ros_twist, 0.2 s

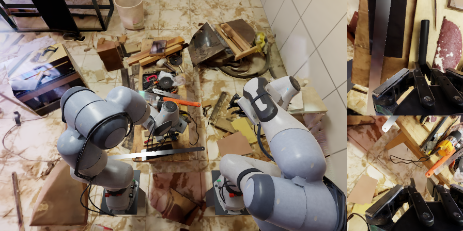R 339 -295 251, 17 44 -88, 65 62 44, 30. L 283 30 35, -1 0 -100, 94 33 -1, 16. Camera -164 11 1118, 48 0 -88, 0 -100 0

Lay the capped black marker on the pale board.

right_twist: {linear: {x: 0.000, y: 0.000, z: 0.000}, angular: {x: 0.00, y: 0.00, z: 0.00}}
right_gripper: {position: 0.030}
left_twist: {linear: {x: -0.002, y: 0.001, z: 0.002}, angular: {x: 0.00, y: 0.00, z: 0.00}}
left_gripper: {position: 0.003}
